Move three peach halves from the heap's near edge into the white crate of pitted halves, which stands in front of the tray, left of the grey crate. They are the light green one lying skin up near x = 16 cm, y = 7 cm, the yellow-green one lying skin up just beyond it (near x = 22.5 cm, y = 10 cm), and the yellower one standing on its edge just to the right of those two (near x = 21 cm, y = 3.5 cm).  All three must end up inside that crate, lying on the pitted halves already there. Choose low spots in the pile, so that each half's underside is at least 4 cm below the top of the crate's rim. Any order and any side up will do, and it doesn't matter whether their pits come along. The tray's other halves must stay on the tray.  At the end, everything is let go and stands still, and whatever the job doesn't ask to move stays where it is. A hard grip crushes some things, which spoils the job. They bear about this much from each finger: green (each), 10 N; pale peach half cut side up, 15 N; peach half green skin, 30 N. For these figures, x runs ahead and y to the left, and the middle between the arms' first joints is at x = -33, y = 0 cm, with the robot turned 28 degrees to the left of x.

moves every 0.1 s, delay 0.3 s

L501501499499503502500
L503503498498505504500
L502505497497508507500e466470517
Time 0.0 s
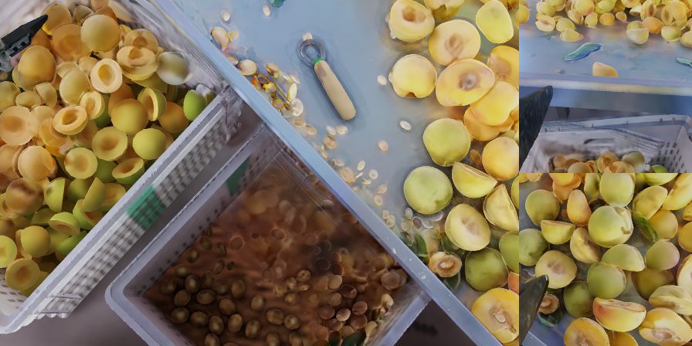C575 R583653271511582556598499483102e559537157 L434652345563528573575502434101e357664211

L504507495496511509500e457458523
L502510495496512511500
L503510494495513511500
L503509495495513511500e469454533
L503507496495513510500e470448535
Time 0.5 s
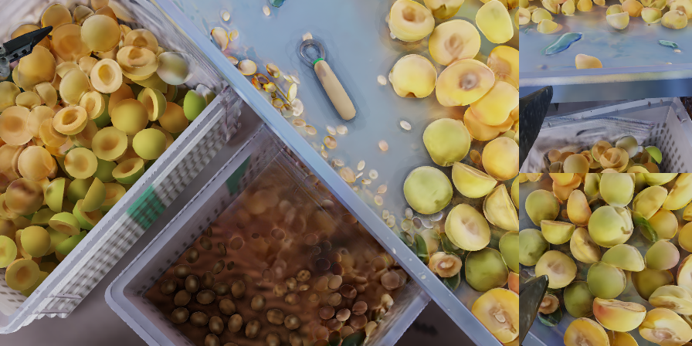C575 R583653271511582556598499483102e559537157 L437654342569538562564506424101e345653219

L503510495495513511500
L503509496496513511500
L503508496496513511500
L503508496495513511500e492458538
L503508496495513511500e496458538
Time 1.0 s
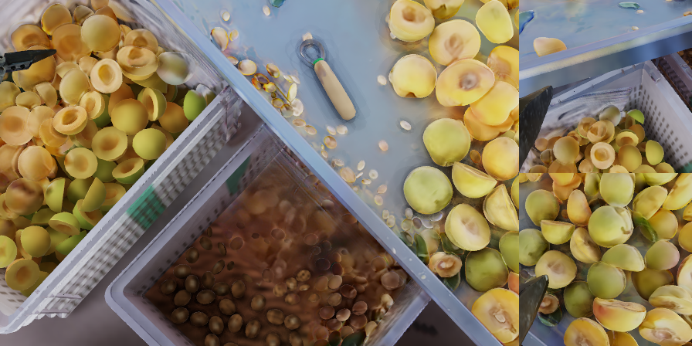C575 R583653271511582556598499483102e559537157 L440658339573556539542509410101e333632237

L503509496495513511500
L503508497496512510500
L503506497496511509500
L502504498497508506500
L502504499498507506500
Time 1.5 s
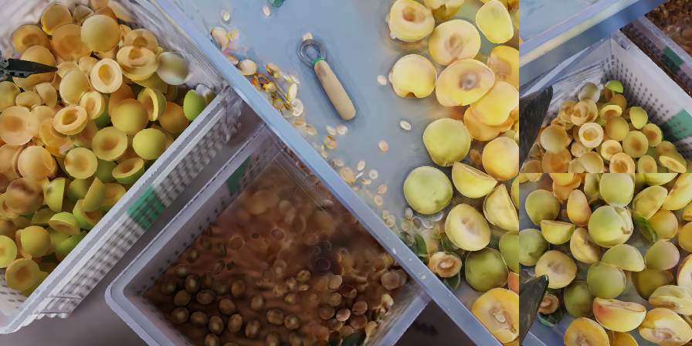C575 R583653271511582556598499483102e559537157 L443662335568572516516507402101e331615256

L502506498497508507500
L502505498497507506500
L501505499498505505500
L501505497498505504500
L501503498499503502500
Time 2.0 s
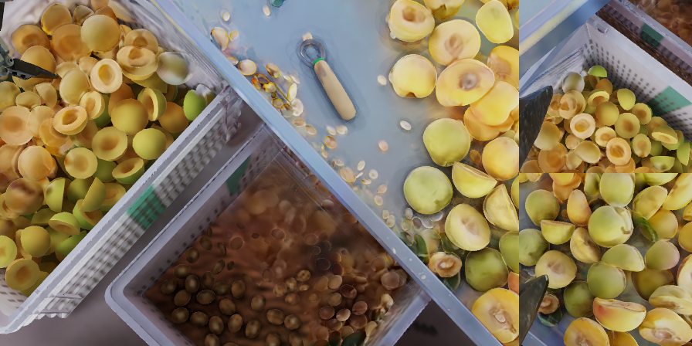C575 R583653271511582556598499483102e559537157 L445664333560580502499502400101e335606269

L499502500
L499502500
hold
hold
hold
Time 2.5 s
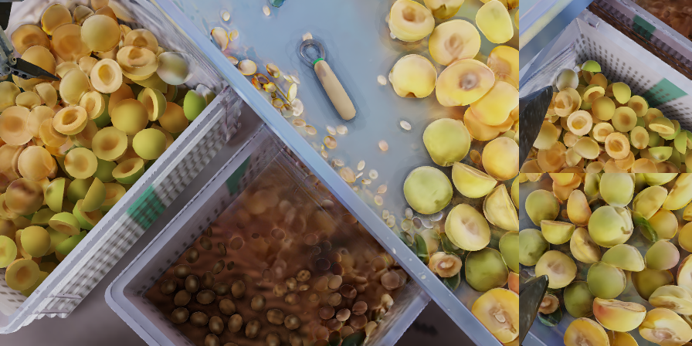C575 R583653271511582556598499483102e559537157 L445665333556583497494501400101e337602274

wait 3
L509499494500502502500
L518497489500503503500
L524496483500504503500
L522496484500503503500
L520496486500503503500
L517496489501502502500
L513497492501502501500
